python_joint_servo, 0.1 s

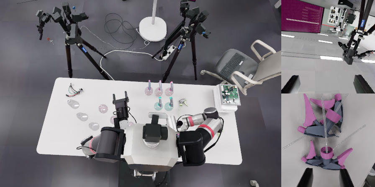R joints -59 -58 97 -132 138 -76 -97, 93 -185 116, -13 -11 -99, -94 -30 16, 39. L joints -5 38 -44 -121 97 -68 -22, 349 229 315, 98 22 5, -20 95 -23, 84. Camera -6 52 1386, 32 2 -95, 5 -100 0
right.servo_j([-1.036, -1.010, 1.691, -2.309, 2.416, -1.329, -1.691])
right.gripper.move(0.039)
left.servo_j([-0.083, 0.659, -0.770, -2.113, 1.690, -1.183, -0.378])
left.gripper.move(0.084)

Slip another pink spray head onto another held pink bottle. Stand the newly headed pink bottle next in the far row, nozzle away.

right.gripper.move(0.038)
left.servo_j([-0.002, 0.680, -0.712, -2.188, 1.628, -1.219, -0.393])
left.gripper.move(0.085)
